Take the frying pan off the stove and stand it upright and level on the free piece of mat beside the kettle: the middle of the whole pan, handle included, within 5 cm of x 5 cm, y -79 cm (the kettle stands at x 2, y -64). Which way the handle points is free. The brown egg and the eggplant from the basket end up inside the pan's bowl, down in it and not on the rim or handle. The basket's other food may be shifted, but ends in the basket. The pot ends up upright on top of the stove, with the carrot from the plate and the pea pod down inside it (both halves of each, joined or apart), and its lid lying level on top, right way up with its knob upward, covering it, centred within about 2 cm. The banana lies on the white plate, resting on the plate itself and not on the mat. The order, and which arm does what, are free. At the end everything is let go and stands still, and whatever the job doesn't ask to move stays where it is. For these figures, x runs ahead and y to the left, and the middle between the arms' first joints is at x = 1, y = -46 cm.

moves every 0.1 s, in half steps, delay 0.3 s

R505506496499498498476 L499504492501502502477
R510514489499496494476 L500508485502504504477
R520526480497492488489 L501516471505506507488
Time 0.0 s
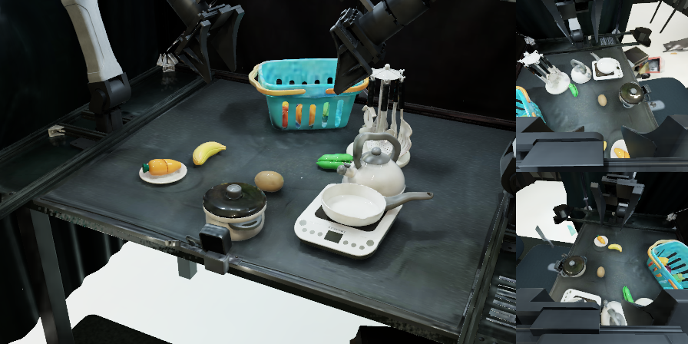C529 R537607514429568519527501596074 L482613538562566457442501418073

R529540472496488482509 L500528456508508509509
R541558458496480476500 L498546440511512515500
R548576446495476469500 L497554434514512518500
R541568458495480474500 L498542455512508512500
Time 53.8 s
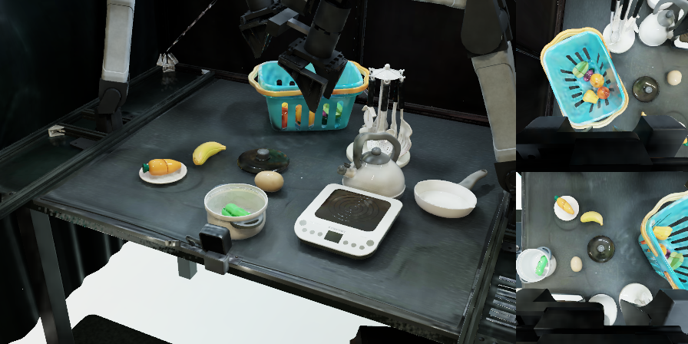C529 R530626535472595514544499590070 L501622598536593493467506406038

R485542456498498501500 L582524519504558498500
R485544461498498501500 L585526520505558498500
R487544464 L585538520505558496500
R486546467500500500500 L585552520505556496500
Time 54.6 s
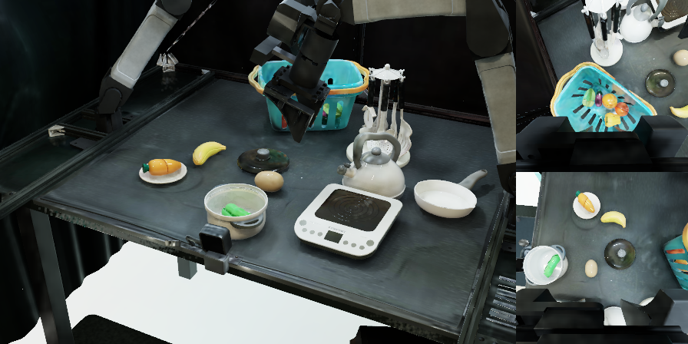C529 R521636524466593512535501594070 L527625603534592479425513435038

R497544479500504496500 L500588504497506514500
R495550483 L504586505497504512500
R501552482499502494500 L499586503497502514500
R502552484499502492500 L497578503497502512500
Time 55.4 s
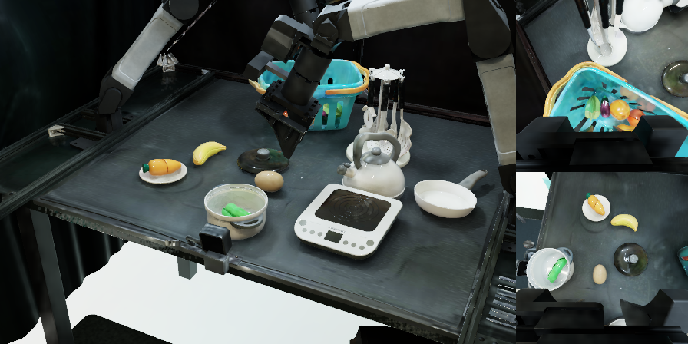C529 R516642519461591512532501595070 L534640605534591477420516442038

R508550494497504488500 L493558503497500512500
R509552492497504488500 L493560503497500512500
R507554490497504488500 L493564503497500512500
R506552489498504490500 L493566503497500514500
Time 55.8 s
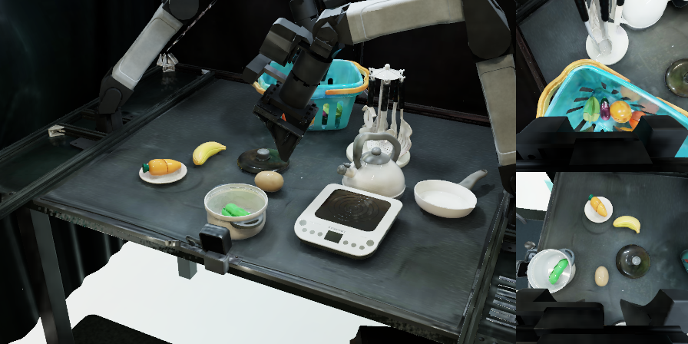C529 R515643518460591512531501595070 L534643605534591477420515443038

R509550490498504490500 L491562504497500514500
R511548491499504487500 L491558504497500514500
R512546493499504487500 L490554502497500512500
R513544494499506487500 L490552502497500512500
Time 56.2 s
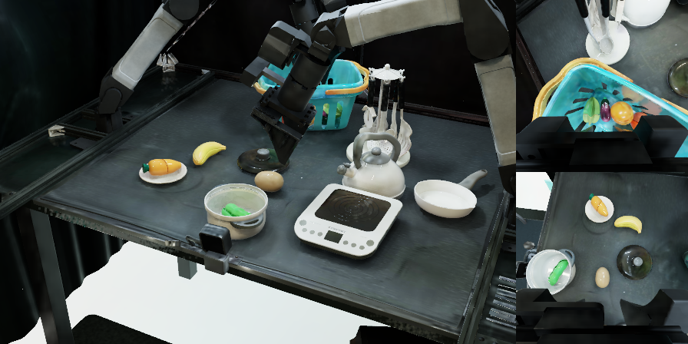C529 R514644517460591512531501595070 L535645605534591477420515443038

R513542494498506490500 L488552503497500512500
R514542496498506490500 L490548502497500512500
R511536495498504490500 L491544504499500512500
R507522497499502494500 L495528502499500507500
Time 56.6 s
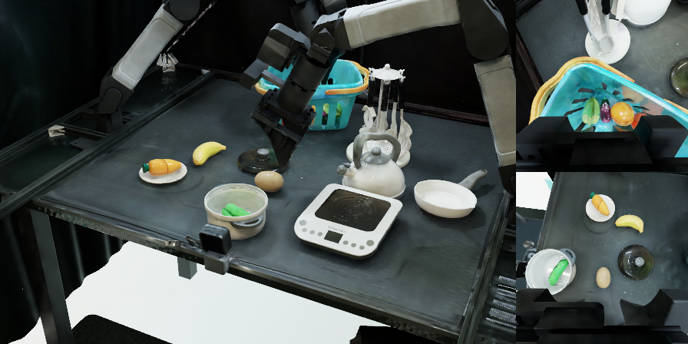C529 R514645517460591512531501595070 L535646605533591477419515443038

R502508499 L496510502
hold
L500496500
L500496500
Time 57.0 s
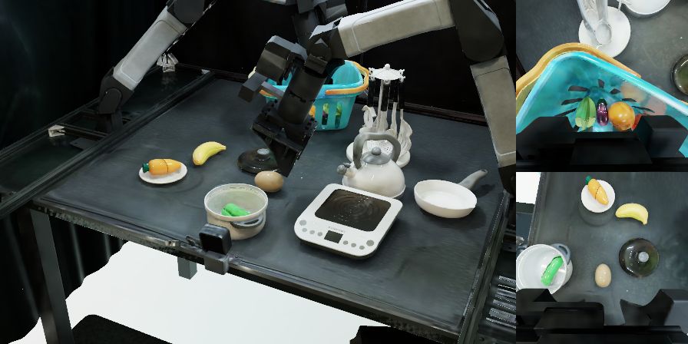C529 R516650516465593512533500594070 L534652605528593476419510442038

L500494500
L502492499
L502492499
L502492499
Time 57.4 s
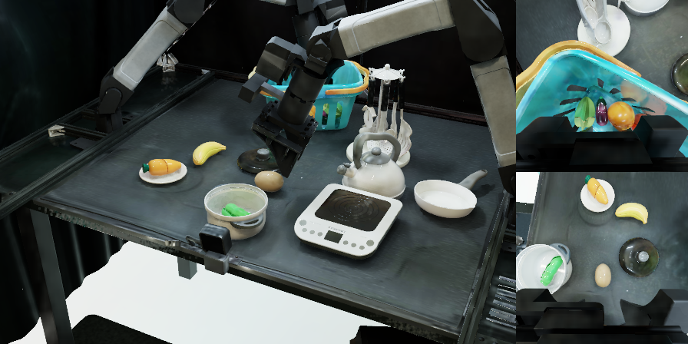C529 R516650516465593512533500594070 L533653605528593476419509442038

L502494499
L502492499
L502494499
L500494500
L500494500
L500494500
L500494500
L500494500
L500494500
L500494500
R496500502 L500498500500500500492
R493502503 L501500502500500500492
R485506506 L500506504
R477510508 L500512504
R466518513 L499522507
R454518516 L497526508
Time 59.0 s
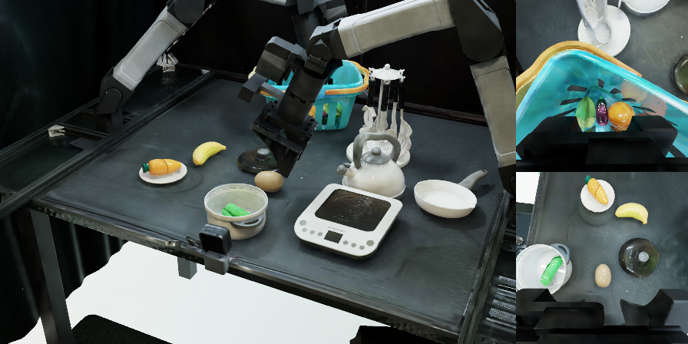C529 R515650516465593512533500594070 L534653605528593476419510442029

R447518519 L495530509501502502500
R444518518501498506500 L495532509
R456510515501496506500 L496522506
R466514513 L498520505
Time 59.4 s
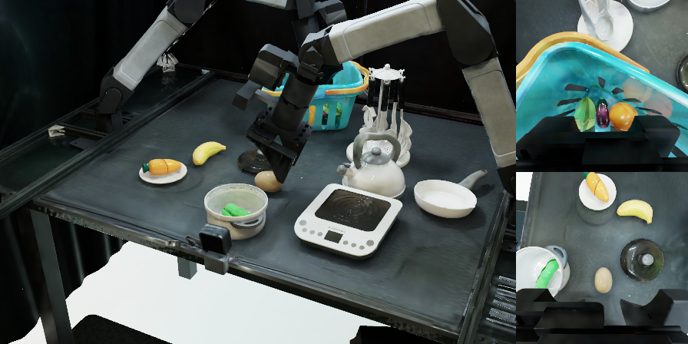C529 R513654517467594512533500594070 L534656606529593476419510442030

R471516513 L502520505
R471516515 L500524504
R479516511 L498526505
R481514512 L497526503
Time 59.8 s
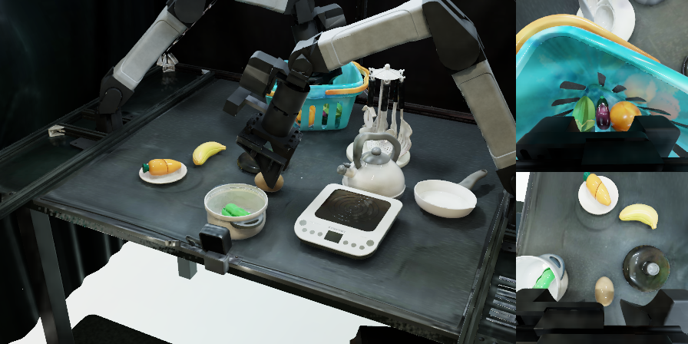C529 R509657518466593512532500595070 L533659607528593476419510443030

R483516512 L499526503
R487516510 L499526503
R493522510 L497530503
R497526508 L497532503
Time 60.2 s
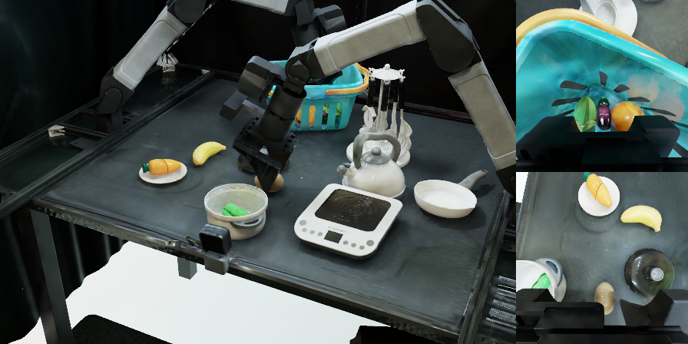C529 R506660519464592512532500595070 L534660607530592476419511443030

R499526507 L497534503
R505526507 L496532502501500506500
R507524506498500495500 L496532500501500506500
R507524506 L496532500501500506500
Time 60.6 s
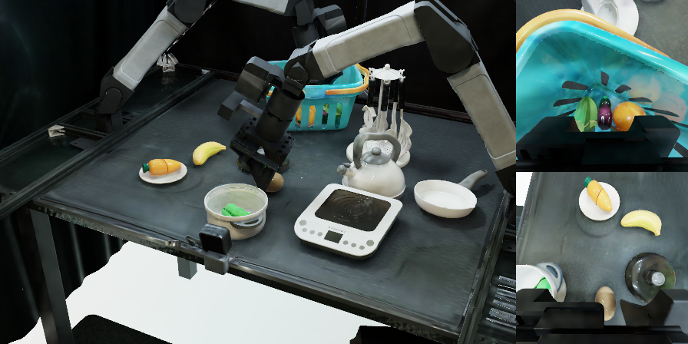C529 R504660519462592513532500595070 L535660607530592476419512443030

R505522507 L494532501501500506500
R505522507 L494530501501500506500
R504518505 L494530501501500506500
R503510503 L496526502501500506500
